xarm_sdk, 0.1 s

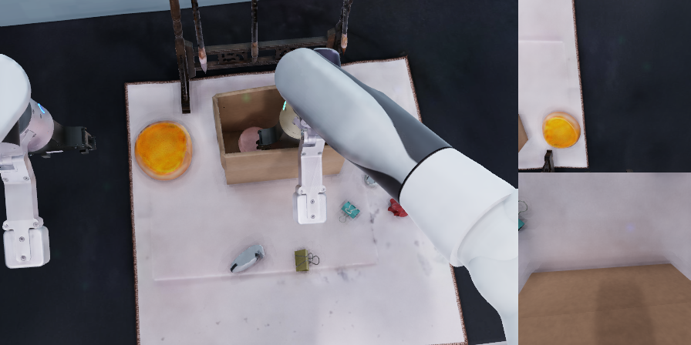R 559 -3 54, 10 15 -98, -7 99 15, 27. L 513 297 198, 22 0 -97, -5 100 -1, 44. Camera 170 48 999, 35 -1 -94, -4 -100 0
right.set_servo_cartesian([559.4, -3.4, 53.8, 171.5, 6.2, -176.7])
right.set_gripper_position(331)
left.set_servo_cartesian([513.2, 297.0, 198.1, -179.5, 13.0, -176.8])
left.set_gripper_position(538)

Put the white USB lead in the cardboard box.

right.set_servo_cartesian([560.2, -3.3, 56.2, 171.5, 6.3, -176.7])
right.set_gripper_position(341)
left.set_servo_cartesian([513.2, 297.2, 198.1, -179.5, 12.9, -176.8])
left.set_gripper_position(535)
